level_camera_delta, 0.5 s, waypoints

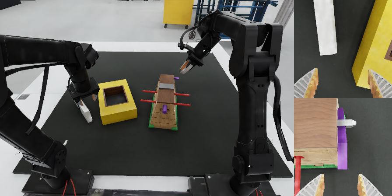R 168 376 644, -52 85 8, 15 1 99, 29. L -243 434 491, -9 97 22, 82 -5 57, 46. Camera 563, 0 65 76, 100 0 0

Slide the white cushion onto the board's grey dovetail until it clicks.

R500500500500500500501 L482519501500493506500
